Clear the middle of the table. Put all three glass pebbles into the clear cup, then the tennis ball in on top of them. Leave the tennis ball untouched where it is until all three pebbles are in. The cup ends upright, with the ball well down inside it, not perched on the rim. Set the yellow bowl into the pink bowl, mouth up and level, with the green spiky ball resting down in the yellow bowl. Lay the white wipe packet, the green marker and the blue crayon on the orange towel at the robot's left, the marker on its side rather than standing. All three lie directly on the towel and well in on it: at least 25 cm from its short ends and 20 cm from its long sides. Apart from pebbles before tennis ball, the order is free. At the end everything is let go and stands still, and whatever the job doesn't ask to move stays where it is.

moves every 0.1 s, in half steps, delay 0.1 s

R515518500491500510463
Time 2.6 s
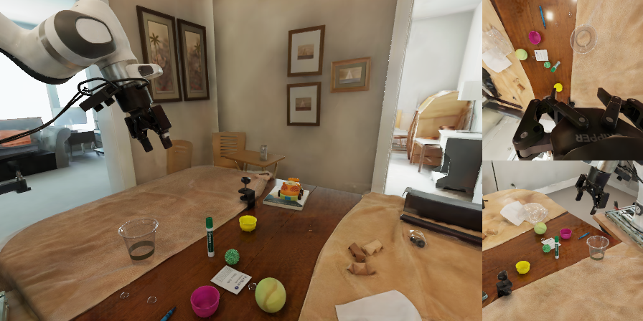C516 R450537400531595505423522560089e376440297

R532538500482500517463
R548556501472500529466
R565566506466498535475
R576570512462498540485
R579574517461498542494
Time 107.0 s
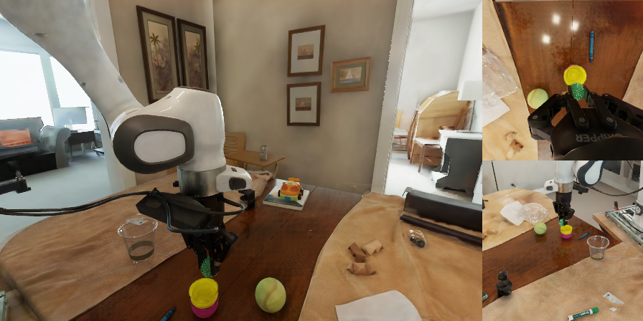C516 R485588350500600500416500554029e410442310

R480498477
R485496483
R488494486
R488492486
R488492486
R488492486
R488492486
R488492486
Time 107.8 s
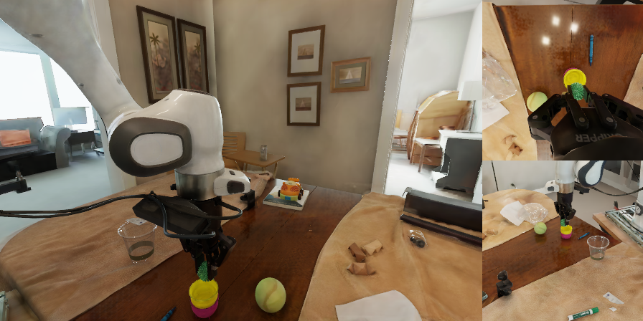C516 R484588349500600500416500554029e410442310

R489492488
R492494493
R494496498
R497498501
R499500504
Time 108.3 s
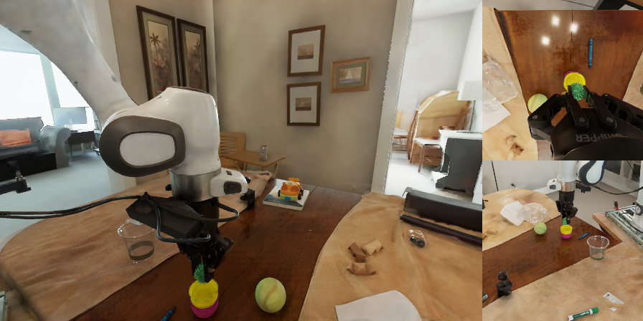C516 R483587347500600501416499554029e408441309

R499500504
R501502504
R501502504
R501502504
R501502504
R501502504
R501502504
R501502504
hold
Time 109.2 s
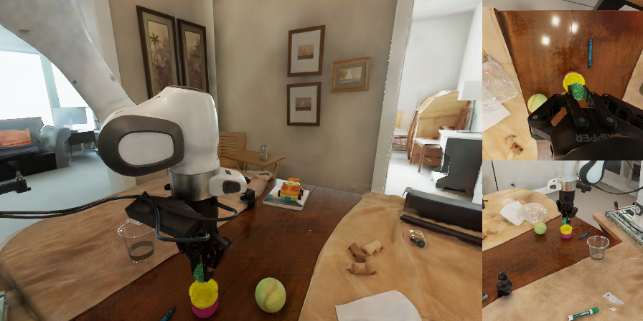C516 R483587347500600501416499554029e407441309

hold
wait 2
R504518501
R505536504
R503546503
R502552501
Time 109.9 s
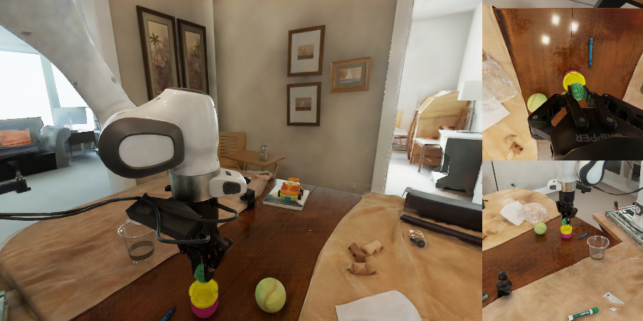C516 R483589348500600501416499554029e409441309

R503544499
R505534497
R505522497496502499518
R507512498496502499518
R507508498496502499518
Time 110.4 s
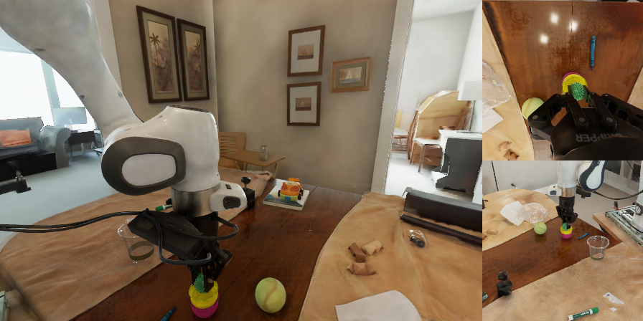C516 R482594348499600502416498554029e414443311

R507506498496502499510
R507506498
R507506498
R507506498
R507506498
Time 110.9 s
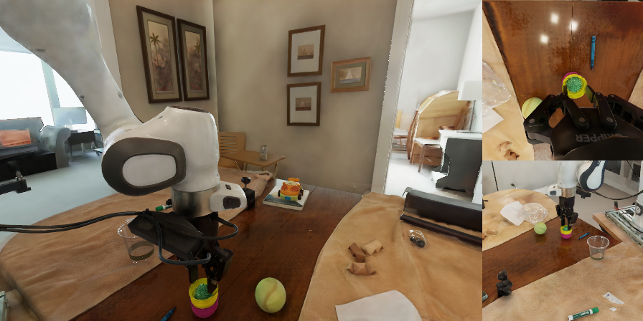C516 R482595348500600502416499554046e415443311

R507506498
R504506499
R504504501
hold
R505480504
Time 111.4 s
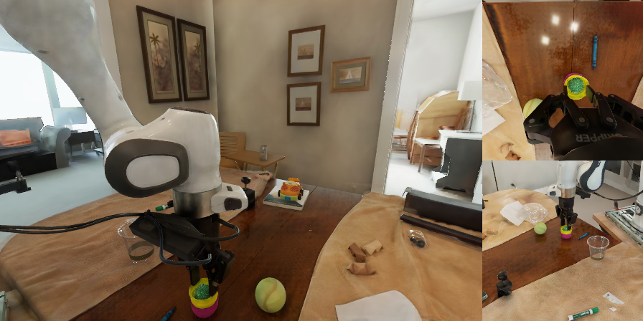C516 R483595347500600500416500555046e416443311

R510460503
R532454504500502500500
R550452501499504502500
R563458499499506504500
R572466498498508506500
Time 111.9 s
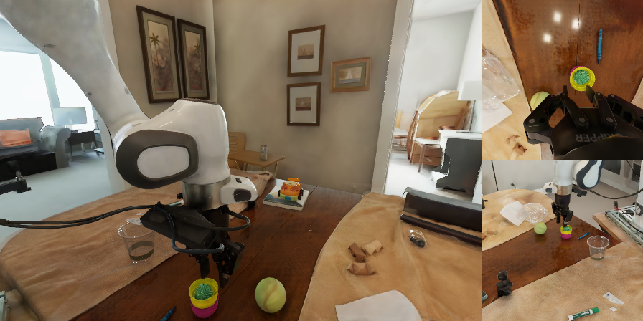C516 R490591348502600501417501556046e416443310

R576476499498508506540
R577486501499508508540
R577494503499508508537
R570498505498506508528
R555500505498504508520
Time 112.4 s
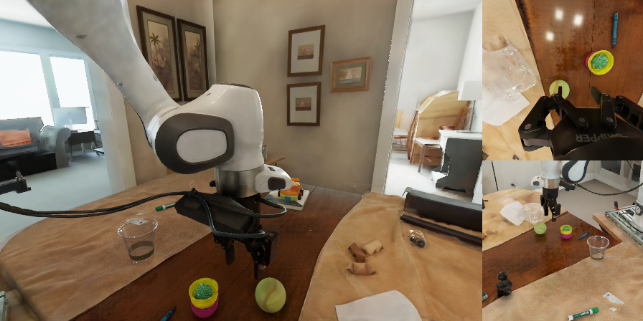C516 R505586348503600501420501560071e421445310

R544504506498504506511
R534504505498504506500
R529502503498502506500
R522500503498502508500
R518498502498502506500
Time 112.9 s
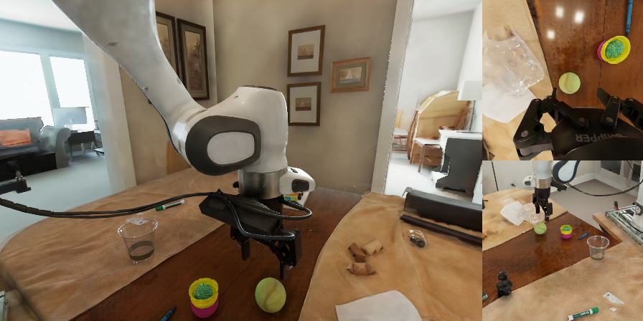C516 R514587348502600502422501563087e428449311

R512498502498500506500
R508502502498500506500
R504508501498500506500
R502510501498500506500
R499506502498500506500
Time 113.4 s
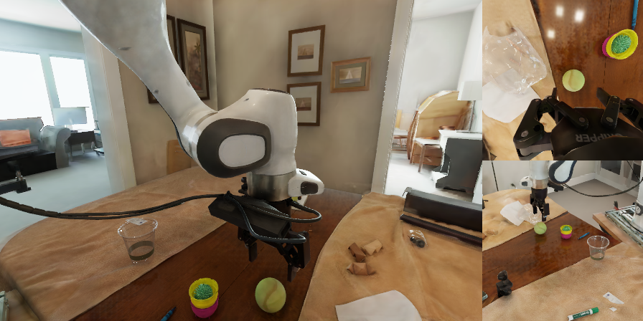C516 R517589349502600502423500563087e431450312

hold
R497496501
R496494501
R494494500
R494494500
R493494502
R493494502
R493494502
R493494502
R493494502
R493494502
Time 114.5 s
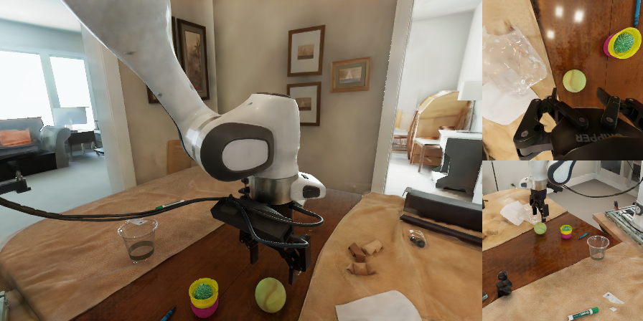C516 R518590349501600502423500564087e432451312

R495494503
R497494503
R497496503
R497498501
hold
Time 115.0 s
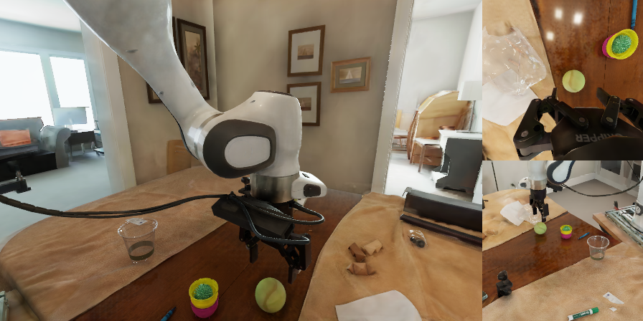C516 R517589349500600501423499564087e432451312

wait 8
R498522499
R500544500
R502566501
R506582502
R511580504
R514572502
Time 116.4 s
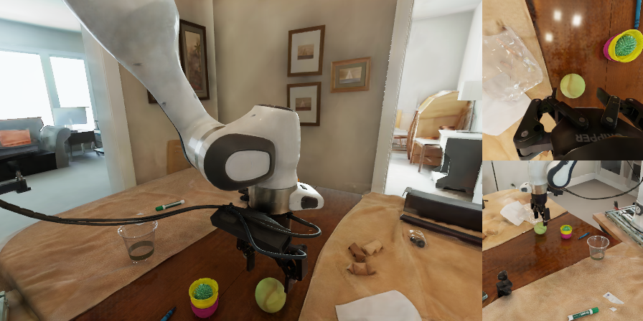C516 R515596349498600500422498563087e436453313

R516554501
R520536502
R522522505500500494460
R522514505500500494460
R522510505500500494460
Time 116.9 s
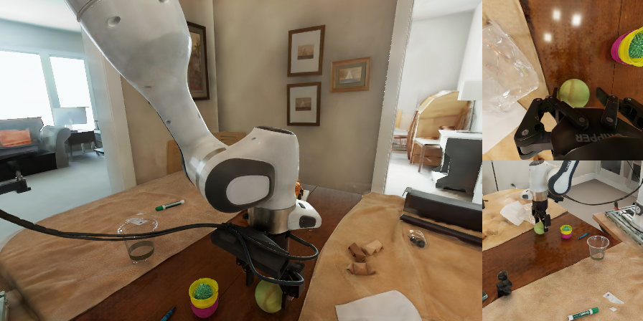C516 R515604348497600500422497563079e440457313

R520510504500500494460
R517510505500500494460
R515510505500500494460
R517510505502502494460
R517510505502502494460
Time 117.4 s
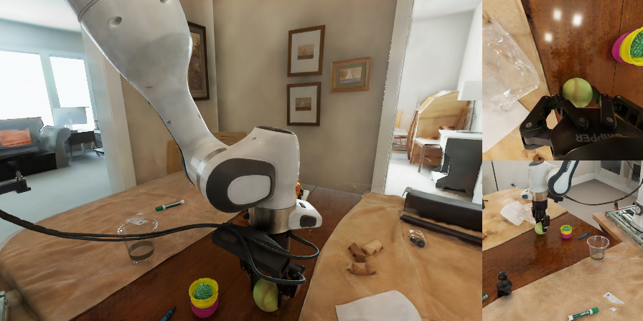C516 R515604348497600500422498563062e440457313

R517510505
R517510505
R517510505
R513508504
R509484505
R505458506
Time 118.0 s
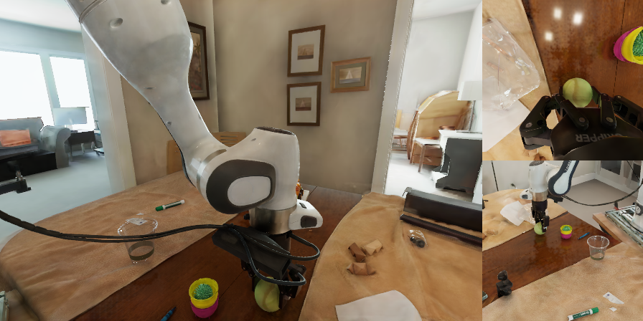C516 R516604349498600501422498563062e440457313

R485440514
R460426521
R428426529
R404432532
R390440530
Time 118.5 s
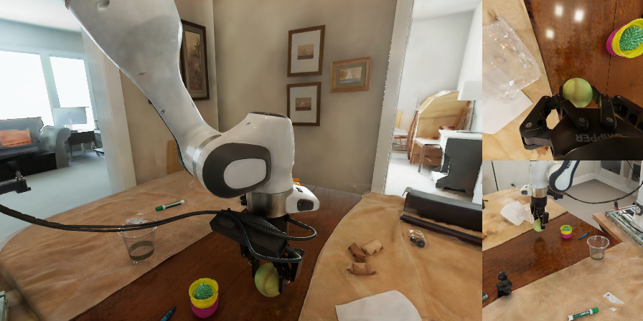C516 R515597352501600501422500563062e435454313

R387446527
R385450524
R388452523
R388454523499500504490
R388454523
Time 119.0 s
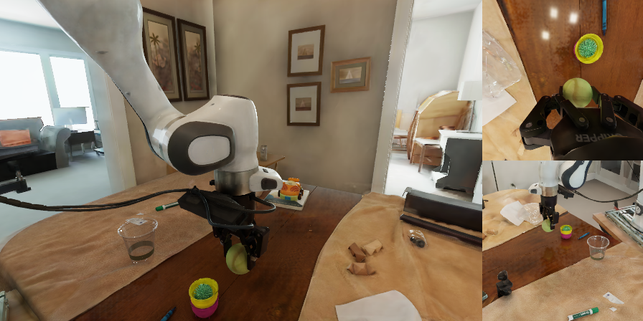C516 R499590360501600501422500562062e423447314

R388456521
R390456522
R391456520
R393456519
R393456519
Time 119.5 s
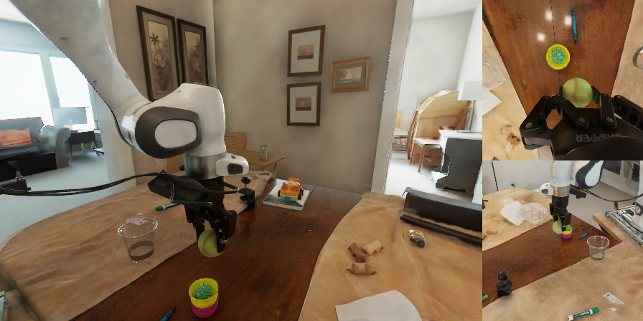C516 R483585367500600501421499562062e411443314

R393456519
R393458519
R396458517
R396458515
R398460516
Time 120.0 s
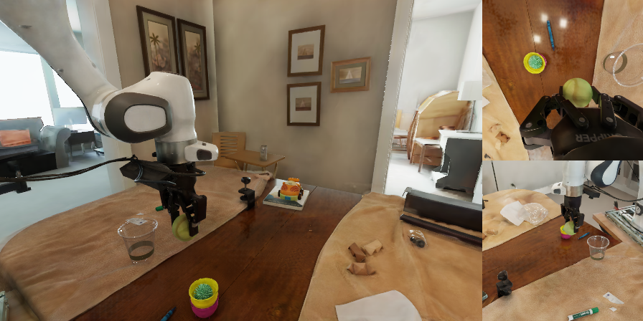C516 R467579375500600501421499562062e399440312

R398460516
R398462516
R401464515
R410468511
R425474504
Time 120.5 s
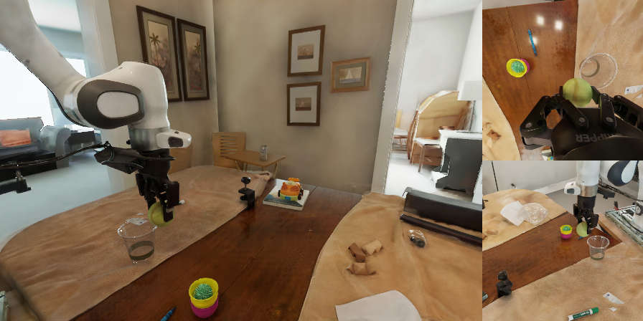C516 R451573382500600501421499562062e387439308

R437480499
R447486496
R451490495
R456492494
R460492494
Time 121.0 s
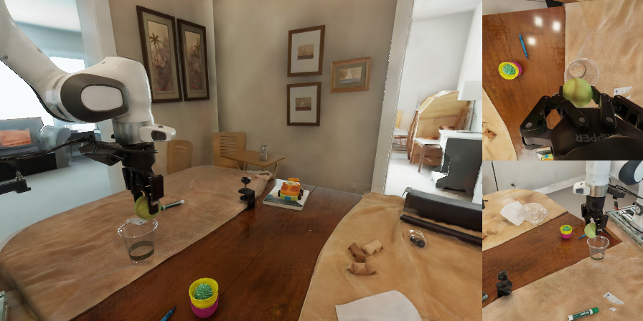C516 R442571385500600501421500562062e382439306

R464492493
R468498490
R470504490
R472508489
R476506488
